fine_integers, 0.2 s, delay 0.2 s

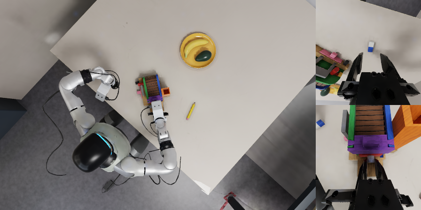R 295 -22 41, 39 59 -70, 83 -55 -1, 18. L 210 224 54, -1 1 -100, -19 98 1, 46. Camera 266 -65 1327, 3 3 -100, 71 -70 0
29502,-2229,4094,-22971,-12250,-9506,1764,20985,22363,5393,3004,-31222,-102,4589

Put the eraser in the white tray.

28166,-4340,4115,-23170,-12048,-9571,0,20999,22340,5400,2992,-31226,-96,4522
